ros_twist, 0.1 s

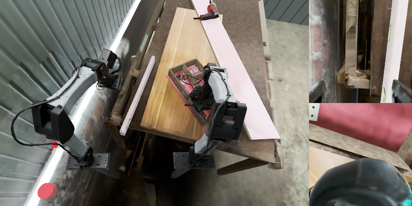R 274 -313 159, -3 0 -100, -66 -75 2, 84. L 350 146 219, 33 -7 -94, -21 -98 0, 68. Camera -145 -45 922, 48 -2 -87, -1 -100 2

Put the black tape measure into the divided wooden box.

right_twist: {linear: {x: 0.019, y: -0.054, z: -0.006}, angular: {x: 0.00, y: -0.02, z: -0.48}}
right_gripper: {position: 0.042}
left_twist: {linear: {x: 0.061, y: -0.115, z: -0.071}, angular: {x: 0.03, y: 0.09, z: -0.13}}
left_gripper: {position: 0.068}
